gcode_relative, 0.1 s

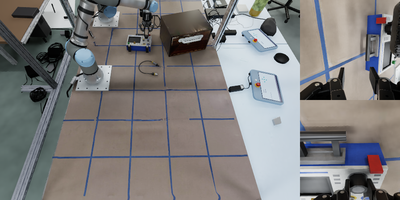R 407 34 83, -5 -57 -82, 100 -9 0, 30. L 360 254 128, -5 -71 -71, -5 -71 71, 43. Camera 436 -1136 1006, 0 49 -87, 100 -1 0

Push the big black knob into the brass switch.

T1 G91 G1 X0.2 Y-0.2 Z9.1 A0.0 B0.0 C0.0 S39.5
T2 G91 G1 X0.0 Y0.0 Z0.0 A0.0 B0.0 C0.0 S41.7
